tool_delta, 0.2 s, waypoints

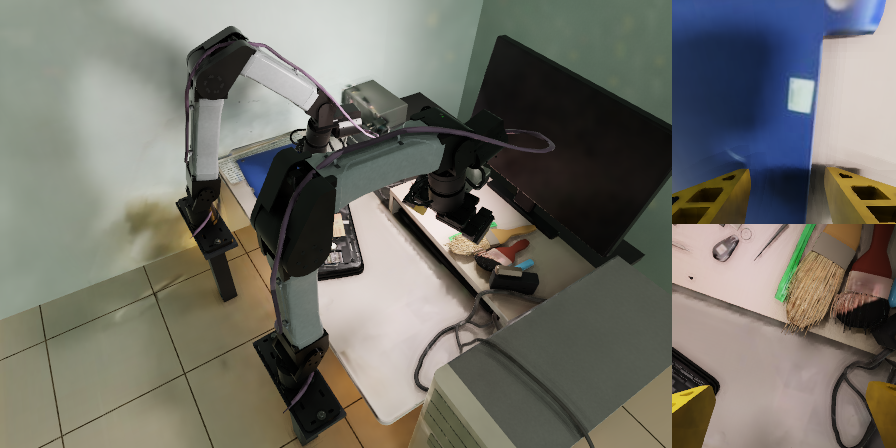R 198 596 558, 21 95 24, 76 0 -65, 94. L -72 767 909, -17 95 26, 44 31 -84, 44. Camera 787, -1 73 68, 100 1 0

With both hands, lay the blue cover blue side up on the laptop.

R500500500500500500501 L502485506500502500499
